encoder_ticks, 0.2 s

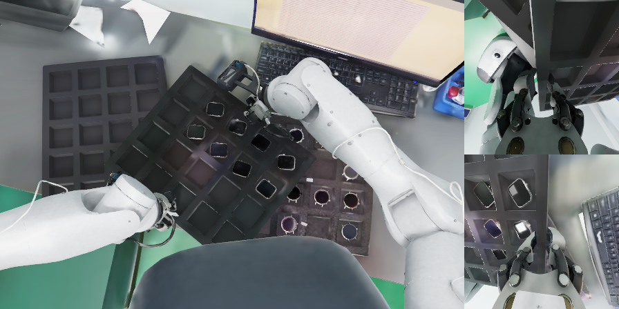R joints -27 -66 31 -73 -29 -7 72, 516 -66 98, 18 36 -92, 74 -66 -12, 19. L joints 1 -37 20 -124 -119 46 43, 285 147 91, 6 -15 -99, 74 -66 15, 21. Camera 191 4 994, 24 -2 -97, -7 -100 0
1745,1297,2397,1213,1722,1969,2872,19,2061,1630,2273,634,693,2572,2538,21

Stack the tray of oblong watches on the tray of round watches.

1769,1329,2363,1226,1761,1914,2861,0,2075,1564,2266,619,607,2488,2640,0
